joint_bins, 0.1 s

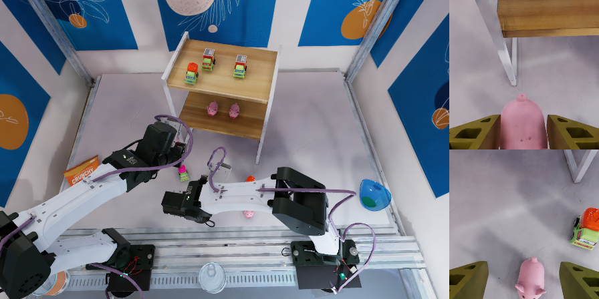R joints 76 117 84 -64 49 102, 205 8 90, 71 -25 -66, -37 -93 -4, 52. L joints -37 68 49 -27 -17 -16, 297 142 174, 69 -17 -70, -26 -97 -2, 31. Camera -110 -11 850, 50 0 -87, -2 -100 -1

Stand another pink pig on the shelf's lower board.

129 131 129 127 127 132 144 126 132 133 128 126 127 72
